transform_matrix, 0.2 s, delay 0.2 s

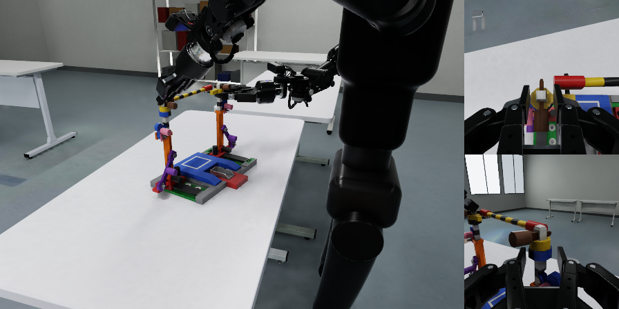R 444 -56 220, 82 57 0, 57 -82 0, 43. L 494 199 262, 70 -13 -71, -18 -98 0, 29. Camera 28 912 470, 34 -85 -40, -93 -37 0
right matrix: 0.002 0.568 0.823 0.444 0.002 -0.823 0.568 -0.056 1.000 0.000 -0.003 0.220; gripper: 0.043
left matrix: 0.696 -0.177 0.695 0.494 -0.125 -0.984 -0.126 0.199 0.707 0.000 -0.708 0.262; gripper: 0.029

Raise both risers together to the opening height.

right matrix: 0.001 0.570 0.822 0.446 -0.001 -0.822 0.570 -0.052 1.000 -0.002 0.000 0.221; gripper: 0.045
left matrix: 0.695 -0.179 0.697 0.496 -0.128 -0.984 -0.125 0.198 0.708 -0.002 -0.706 0.262; gripper: 0.028
